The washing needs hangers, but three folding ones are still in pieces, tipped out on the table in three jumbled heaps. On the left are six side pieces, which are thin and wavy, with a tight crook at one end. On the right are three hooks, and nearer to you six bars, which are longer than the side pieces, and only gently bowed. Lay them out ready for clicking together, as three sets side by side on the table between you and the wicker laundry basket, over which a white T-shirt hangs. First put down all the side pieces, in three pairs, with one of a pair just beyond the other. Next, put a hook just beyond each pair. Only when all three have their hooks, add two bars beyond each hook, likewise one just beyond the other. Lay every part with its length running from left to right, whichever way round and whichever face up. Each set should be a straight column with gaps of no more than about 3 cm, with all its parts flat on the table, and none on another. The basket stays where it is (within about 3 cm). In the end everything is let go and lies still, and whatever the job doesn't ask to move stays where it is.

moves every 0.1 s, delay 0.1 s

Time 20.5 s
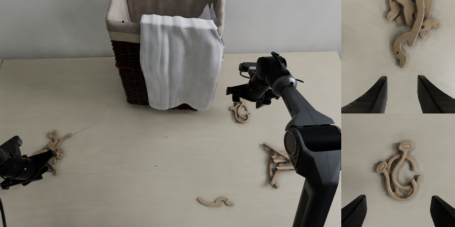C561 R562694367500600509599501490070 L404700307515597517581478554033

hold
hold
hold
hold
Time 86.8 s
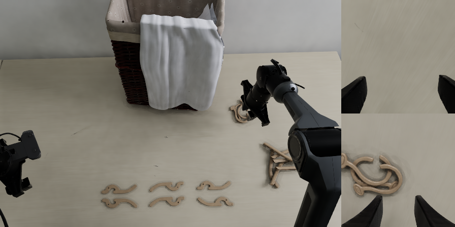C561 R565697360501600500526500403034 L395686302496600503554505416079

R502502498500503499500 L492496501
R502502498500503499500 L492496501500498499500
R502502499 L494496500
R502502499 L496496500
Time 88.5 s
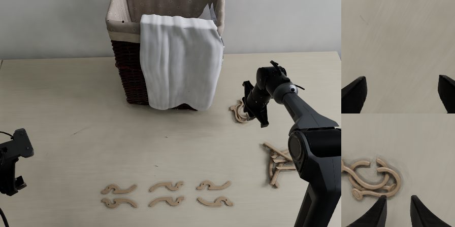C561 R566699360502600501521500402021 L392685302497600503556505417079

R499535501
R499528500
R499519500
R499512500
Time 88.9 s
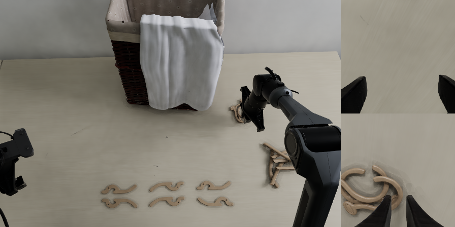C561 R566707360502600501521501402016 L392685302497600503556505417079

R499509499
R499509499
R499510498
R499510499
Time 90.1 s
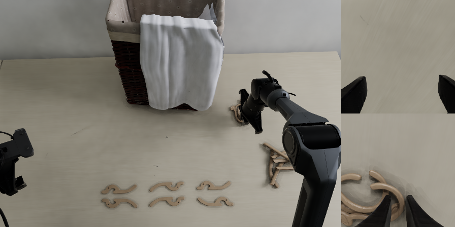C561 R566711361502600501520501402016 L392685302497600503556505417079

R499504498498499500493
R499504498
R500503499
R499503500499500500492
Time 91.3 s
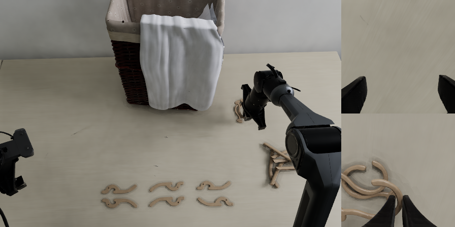C561 R566703360502600499520499402007 L392685302497600503556505417079

R500490501
R500490502
R500490502
R500492502
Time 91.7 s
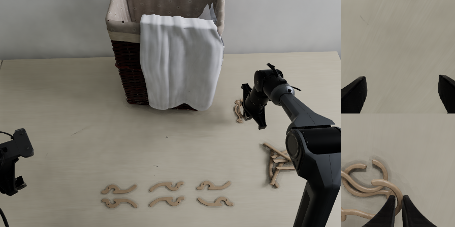C561 R566702360502600499520499402007 L392685302497600503556505417079

R500494502
R500497501
hold
hold
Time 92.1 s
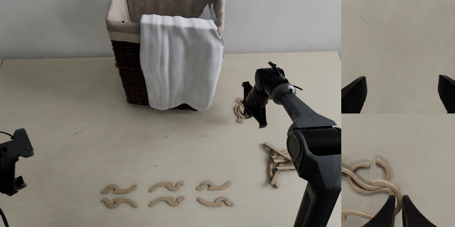C561 R566700360502600501521500402007 L392685302497600503556505417079

hold
R494501486500497501493
R488501472500495501493
R484503463500493501493
R478505463501492500493
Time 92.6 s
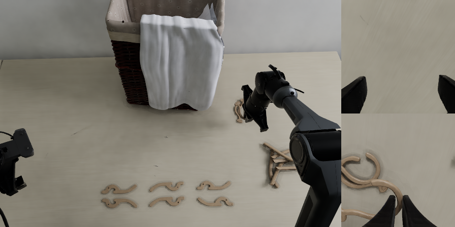C561 R564699355502600500524499403007 L392685302497600503556505417079

R475506464501491500493
R473505465501492501493
R471505468501492501493
R468505470501492501493
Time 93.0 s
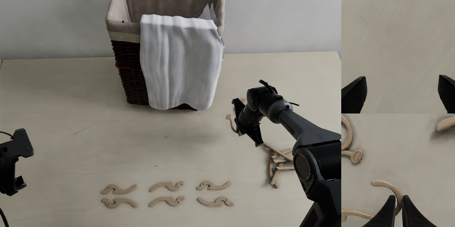C561 R555699341502600500535500406007 L392685302497600503556505417079

R466505471501492501493
R464505474501493501493
R462505476501493501493
R462505478501493501493
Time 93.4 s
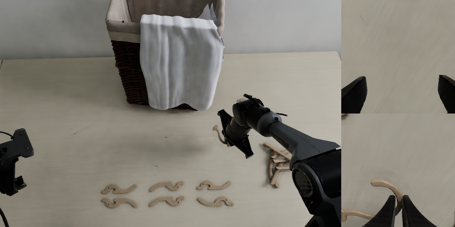C561 R544699332501600501545501411007 L392685302497600503556505417079

R461505480500493500493
R460505481500493500493
R460504483500494500493
R459504485500494500493
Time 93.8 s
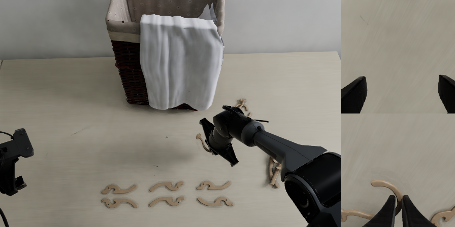C561 R532699327501600502553501415007 L392685302497600503556505417079

R458505488500494500493
R458505489500493500493
R458506489500493499493
R459505489500493499493
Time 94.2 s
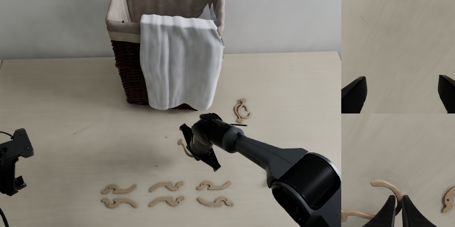C561 R518699323499600504560503420007 L392685302497600503556505417079

R460505489500493499494
R460505489499493499493
R460506490499493498493
R460506490499493498494
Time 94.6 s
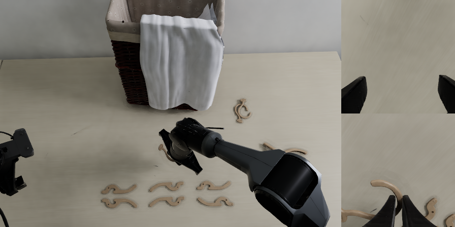C561 R503700319498600504568504426007 L392685302497600503556505417079

R460506489500493498494
R460506488500493498494
R461506488500493498494
R461507487500493498494
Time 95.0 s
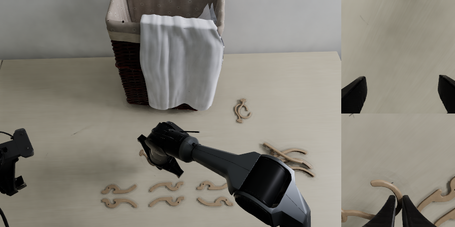C561 R489700316498600504574504433007 L392685302497600503556505417079

R461508487500493498494
R462508487500493498494
R465513486500493498494
R471516487500494498494
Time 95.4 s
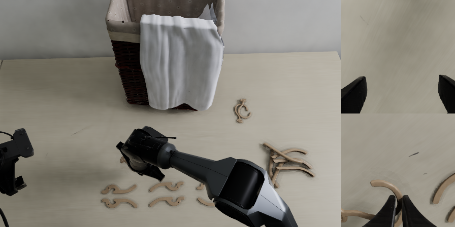C561 R475701311498600504580504440007 L392685302497600503556505417079

R477518488500495498494
R482516490500496498494
R487513493500498498494
R493514496
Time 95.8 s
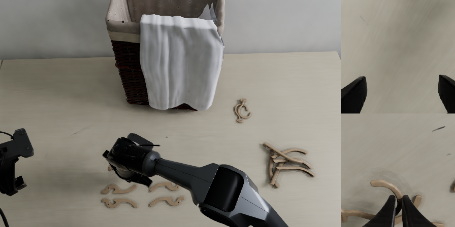C561 R466705307498600504583504445007 L392685302497600503556505417079

R498515499
R501516500
R501516501
R500515501
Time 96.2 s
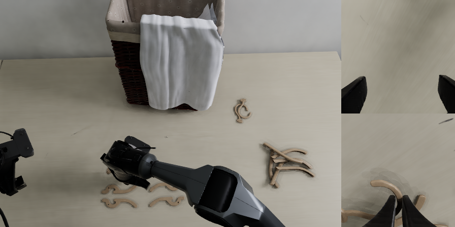C561 R465708306499600503584502446007 L392685302497600503556505417079

R500515501
R501514501
R502514501
R502512500
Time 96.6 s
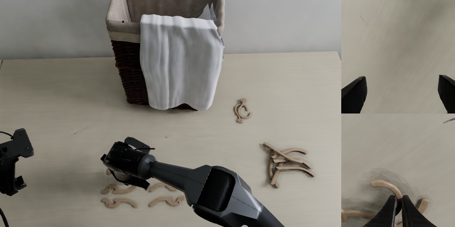C561 R465710307499600503584503446007 L392685302497600503556505417079

R502511500
R503510500
R503509500
R503509500501500499514
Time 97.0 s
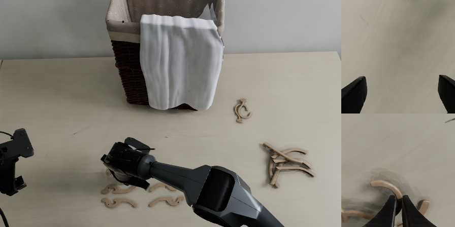C561 R465710307499600503584503446007 L392685302497600503556505417079

R502508500501500499508
R502506500500500499505
R501504500
R500502500
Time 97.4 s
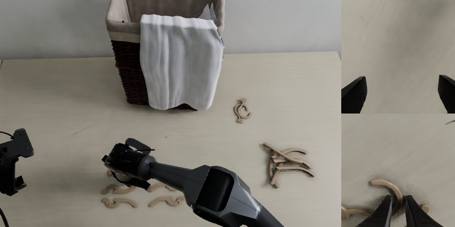C561 R466712307500600504584502446015 L392685302497600503556505417079

hold
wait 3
R501485500
R502471501501501501500
R512465506501502501500
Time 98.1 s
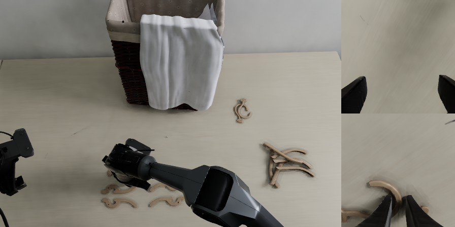C561 R466712307500600504584502446015 L392685302497600503556505417079

R521463511501503501500
R532473514500504500519
R541483516499506498519
R544490516499506498510
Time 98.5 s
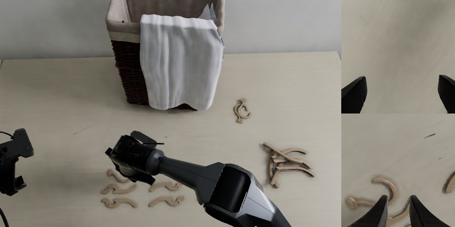C561 R471702309499600505582504443028 L392685302497600503556505417079

R543493515499505499500
R542495514500505501500
R541496514500504501500
R541497513500504501500
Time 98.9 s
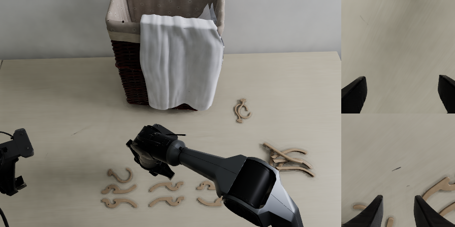C561 R486700314501600503578501437033 L392685302497600503556505417079

R541497512500504501500
R542498511500505501500
R541498510500505501500
R541498510501505501500
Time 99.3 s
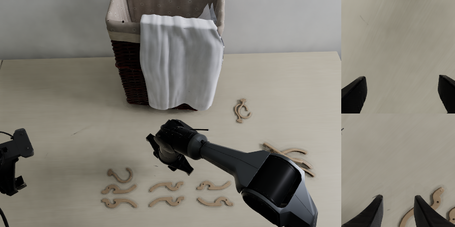C561 R500700318502600503574500433033 L392685302497600503556505417079

R541498509501505502500
R542498510501505502500
R542499510500505501500
R542499510500505501500
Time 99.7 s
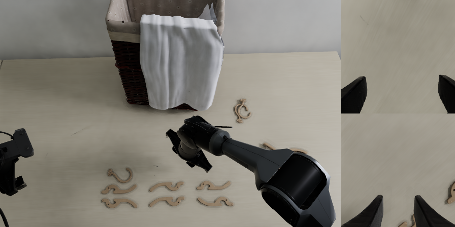C561 R513699321501600503570501429033 L392685302497600503556505417079

R541499510500504501500
R541498511500504501500
R540498512500505501500
R540498513500505501500
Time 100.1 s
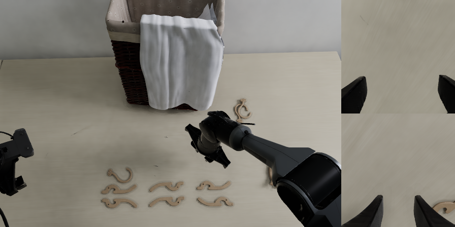C561 R527699325502600503566501425033 L392685302497600503556505417079

R540499513500505501500
R540499515500505501500
R539499516500506501500
R537498518500506501500
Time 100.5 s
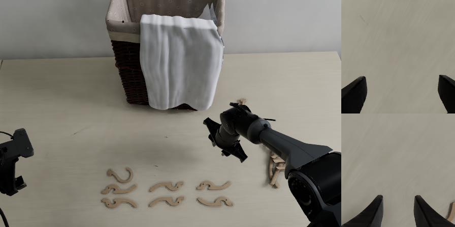C561 R540699330503600502562500421033 L392685302497600503556505417079

R536498520501506501500
R534498524501505501500
R532499527500505501500
R530499530500505501500
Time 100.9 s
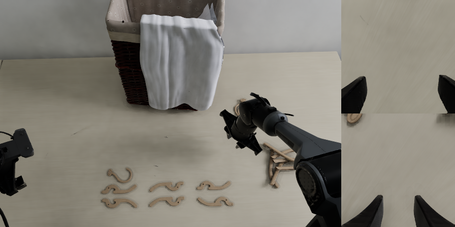C561 R552699337503600503557501418033 L392685302497600503556505417079

R529499531499506501500
R526499532498506501500
R524498533498506501500
R515498521499503501500
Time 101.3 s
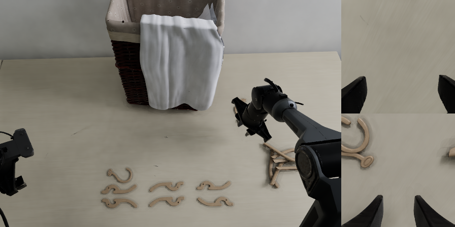C561 R563699350503600503551501414033 L392685302497600503556505417079

R512498520499503501500
R509499520499503501500
R510499522499503501500
R507499514499502501500
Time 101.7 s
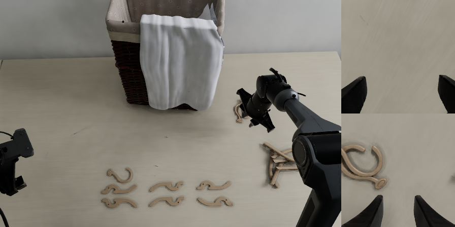C561 R566700356503600503548501413033 L392685302497600503556505417079

R505498511498502501500
R504498511
R504498511499502502500
R504499510
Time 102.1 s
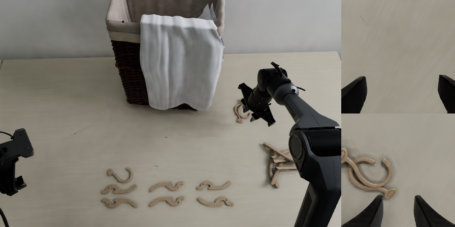C561 R567700361503600502547501412033 L392685302497600503556505417079

R503499508
R503498508499502501500
R503498508
R503498507
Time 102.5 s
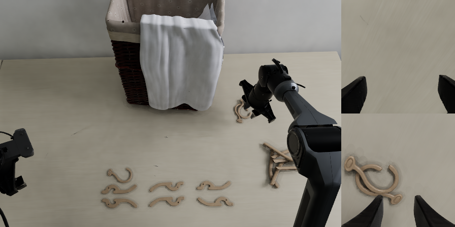C561 R568700364503600502546501411033 L392685302497600503556505417079

R503498504
R502498502
R501498500
hold
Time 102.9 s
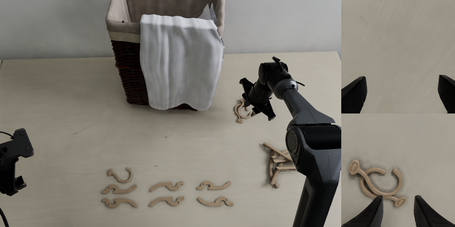C561 R568700366503600502546501411033 L392685302497600503556505417079

hold
hold
hold
hold
hold
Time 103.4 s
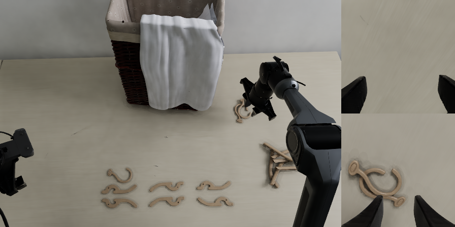C561 R569700365502600502545500411033 L392685302497600503556505417079

hold
hold
R501512501500499500487
R502524501499498500487
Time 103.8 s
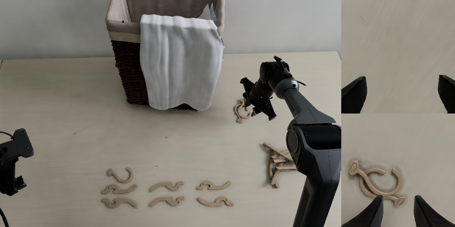C561 R569700365502600501545500411028 L392685302497600503556505417079

R502534502499498500493
R501539501
R501532500
R500523500
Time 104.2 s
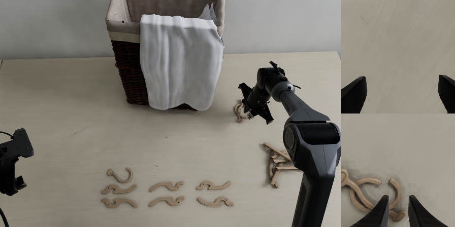C561 R569709365502600499546498411021 L392685302497600503556505417079

R500513500
R500508500
R500506499
R500505499
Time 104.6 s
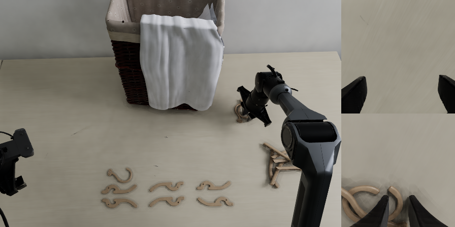C561 R569712366502600500546499411021 L392685302497600503556505417079

R500504499
R500504499
R500503499501500500487
R500503499501500500487
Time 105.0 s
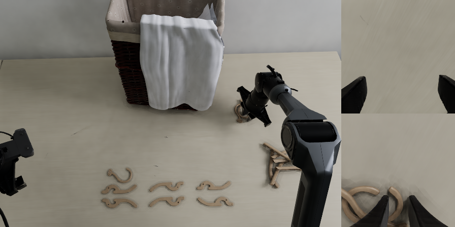C561 R569713366502600500546499411017 L392685302497600503556505417079

R500502498500500500495
R500502499
R500502499500500500492
R500502499500500500492
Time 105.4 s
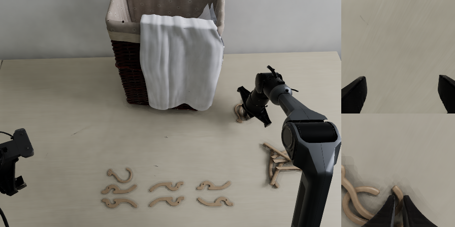C561 R569713366502600501546500411008 L392685302497600503556505417079

R500489499500500500493
R499475499499500500493
R500465498499500500493
R500455500
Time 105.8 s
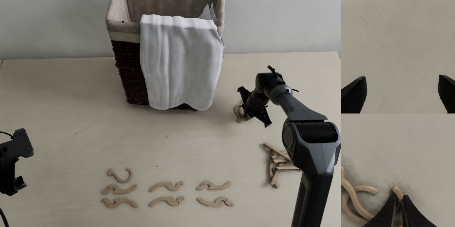C561 R569711365502600500546499411007 L392685302497600503556505417079

R499462503
R499474503
R499484502
R499488502
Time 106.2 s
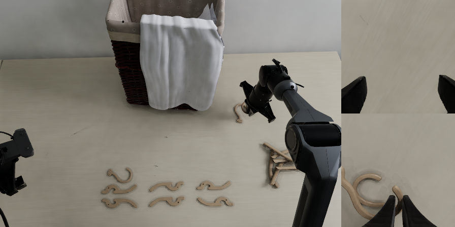C561 R570704365502600500546499411007 L392685302497600503556505417079

R499488502
R499488502
R499489502
R499492502
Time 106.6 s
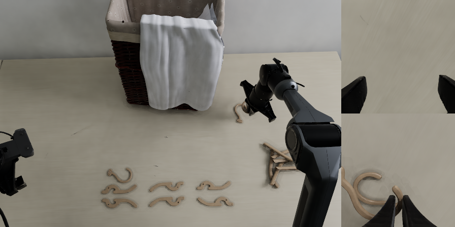C561 R570702365502600500545499411007 L392685302497600503556505417079

R499496501
hold
hold
hold
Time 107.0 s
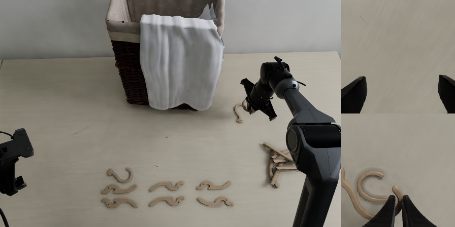C561 R569701366502600501545500411007 L392685302497600503556505417079

R494501487500493500493
R488502473500486500493
R483503463500480500493
R479505462501478500493
R477505463502477500493
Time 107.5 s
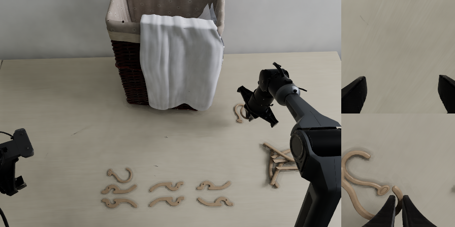C561 R566700356502600499558498418007 L392685302497600503556505417079

R475505464502477500493
R473505465501477500493
R472505466501477499493
R471505467501476500493
